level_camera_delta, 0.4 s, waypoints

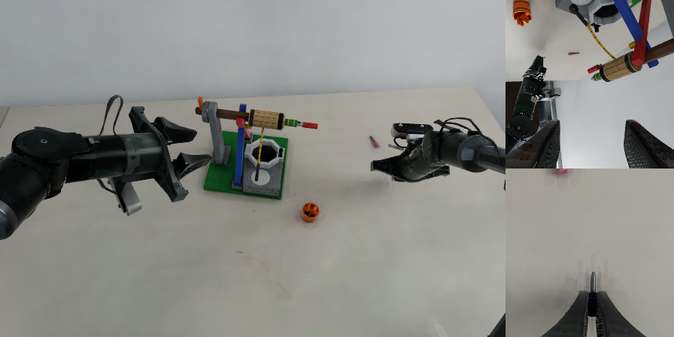R 351 681 446, 4 94 35, 100 0 -9, 8. L -94 434 336, 68 53 50, -50 -16 85, 48. Camera 714, 0 83 56, 100 0 0

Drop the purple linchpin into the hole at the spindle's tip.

R474448500498524521492 L500500500500500500501
